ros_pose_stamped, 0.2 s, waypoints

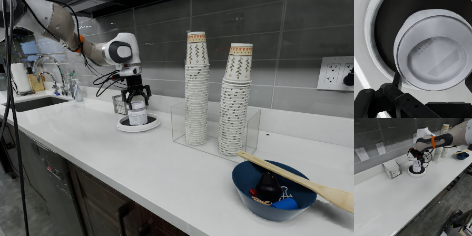R 729 131 103, 2 -4 -100, 96 -28 3, 85. Camera 130 -571 358, 75 57 -34, 59 -80 -5
pose: {position: {x: 0.7288, y: 0.1307, z: 0.1032}, orientation: {x: 0.801, y: 0.599, z: -0.004, w: 0.021}}
gripper: {position: 0.0849}

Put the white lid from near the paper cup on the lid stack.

pose: {position: {x: 0.7332, y: 0.1294, z: 0.0879}, orientation: {x: 0.801, y: 0.599, z: 0.005, w: 0.028}}
gripper: {position: 0.0826}
